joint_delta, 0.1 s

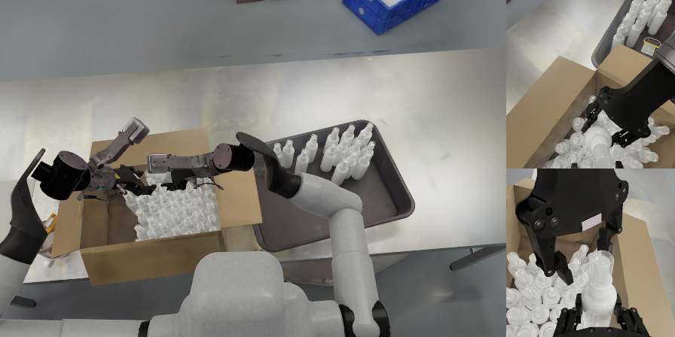R joints 72 8 -55 -93 20 60 49, 410 191 278, 18 75 -63, 96 1 28, 38. L joints 7 119 -27 -110 -88 60 -42, 383 237 318, 32 -38 -87, -77 -64 0, 49. Camera -39 -18 1206, 44 -3 -90, -8 -100 -1

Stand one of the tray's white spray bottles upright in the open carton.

R494473492494493516478462 L500500500500500500500499
